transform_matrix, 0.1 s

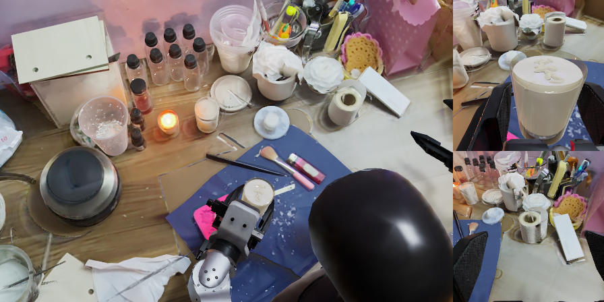R 230 -274 178, 88 38 -29, 39 -92 -5, 82. L 230 27 107, 65 -71 -26, -75 -66 -6, 49. Camera -43 183 987, 38 -14 -91, -35 -94 0
right matrix: 0.285 0.386 0.877 0.230 0.065 -0.921 0.384 -0.274 0.956 -0.052 -0.288 0.178; gripper: 0.082
left matrix: 0.127 -0.746 0.653 0.230 -0.229 -0.663 -0.713 0.027 0.965 -0.059 -0.255 0.107; gripper: 0.049

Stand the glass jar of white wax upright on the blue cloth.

right matrix: 0.285 0.387 0.877 0.230 0.065 -0.921 0.384 -0.274 0.956 -0.052 -0.288 0.178
left matrix: 0.107 -0.771 0.628 0.220 -0.210 -0.635 -0.743 0.022 0.972 -0.053 -0.230 0.104; gripper: 0.007
